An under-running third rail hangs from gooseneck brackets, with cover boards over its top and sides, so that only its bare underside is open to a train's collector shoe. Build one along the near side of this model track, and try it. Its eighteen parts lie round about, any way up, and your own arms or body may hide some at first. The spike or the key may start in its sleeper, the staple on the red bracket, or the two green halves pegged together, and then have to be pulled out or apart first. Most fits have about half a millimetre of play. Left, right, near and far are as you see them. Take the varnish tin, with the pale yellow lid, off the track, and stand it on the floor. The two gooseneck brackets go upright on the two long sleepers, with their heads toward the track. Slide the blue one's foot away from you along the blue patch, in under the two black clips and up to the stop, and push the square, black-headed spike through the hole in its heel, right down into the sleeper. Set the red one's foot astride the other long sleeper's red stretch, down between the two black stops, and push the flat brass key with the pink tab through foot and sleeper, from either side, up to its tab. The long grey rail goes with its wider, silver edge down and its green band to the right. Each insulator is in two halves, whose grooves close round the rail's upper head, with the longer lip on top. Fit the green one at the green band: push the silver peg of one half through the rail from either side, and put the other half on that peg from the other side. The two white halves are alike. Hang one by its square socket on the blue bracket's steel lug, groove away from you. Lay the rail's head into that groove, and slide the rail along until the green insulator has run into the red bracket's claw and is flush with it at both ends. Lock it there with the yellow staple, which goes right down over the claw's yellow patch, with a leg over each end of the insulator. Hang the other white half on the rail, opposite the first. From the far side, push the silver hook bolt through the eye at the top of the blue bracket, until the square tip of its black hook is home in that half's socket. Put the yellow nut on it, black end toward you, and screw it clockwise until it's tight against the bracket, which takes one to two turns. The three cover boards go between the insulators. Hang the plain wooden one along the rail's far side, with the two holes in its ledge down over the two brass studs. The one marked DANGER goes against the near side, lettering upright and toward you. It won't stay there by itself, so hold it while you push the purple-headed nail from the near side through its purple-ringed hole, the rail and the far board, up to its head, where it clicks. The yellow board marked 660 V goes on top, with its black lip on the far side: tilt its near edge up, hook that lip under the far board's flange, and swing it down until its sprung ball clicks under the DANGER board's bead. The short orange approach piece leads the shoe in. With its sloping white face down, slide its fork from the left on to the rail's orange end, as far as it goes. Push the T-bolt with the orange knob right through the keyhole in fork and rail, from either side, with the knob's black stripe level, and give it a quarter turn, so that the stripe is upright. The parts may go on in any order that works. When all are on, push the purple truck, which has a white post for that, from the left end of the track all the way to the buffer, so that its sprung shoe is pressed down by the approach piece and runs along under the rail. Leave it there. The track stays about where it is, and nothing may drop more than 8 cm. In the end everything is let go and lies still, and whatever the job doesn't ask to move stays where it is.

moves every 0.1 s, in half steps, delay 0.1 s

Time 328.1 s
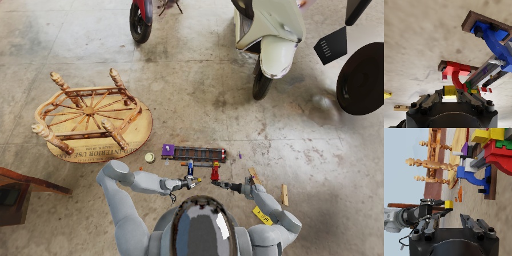C562 R530839326404508525511599509039e610766253 L512849331570566527469495595024e405724309

Re511486515 L520498507
R502504494 L518498505
R502504496 L516496503502500496490
L514496503
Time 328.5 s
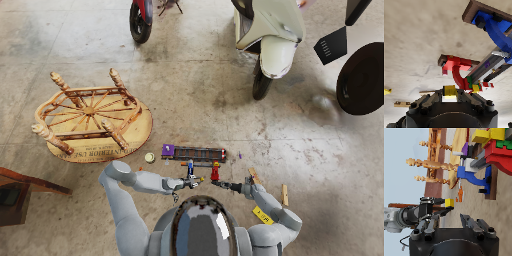C562 R530839326404508525510599509039e611764254 L516849332572564527469494595024e406726310

L510500503
Re507490512 L514498505502500496490
Re509490514 L510498503
R502504494
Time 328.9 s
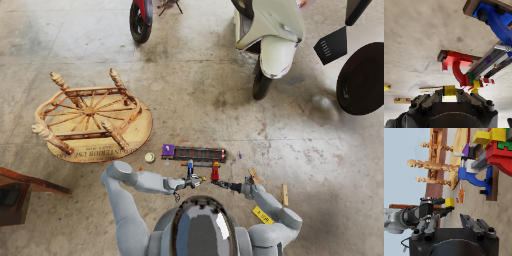C562 R530838326404507525510599509039e612764255 L518848332573563527469494595024e407727310

R502504496
hold
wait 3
R479502513500500500495
R461502524500500502495
